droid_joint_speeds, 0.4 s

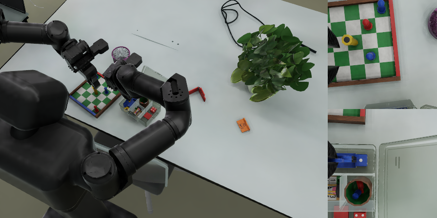R joints 89 -154 -74 -102 -163 -1 -72, 438 -21 82, 17 -3 -99, -18 -98 0, 4. L joints -95 46 -101 -104 158 47 68, 406 131 125, 9 -5 -99, -33 -95 2, 25. Camera -166 -492 1236, 46 23 -86, 44 -90 0

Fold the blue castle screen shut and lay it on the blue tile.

[0.04, -0.02, 0.03, 0.04, 0.04, 0.00, 0.04, 1.00, 0.00, 0.00, 0.00, 0.00, 0.00, 0.00, 0.00, 0.74]
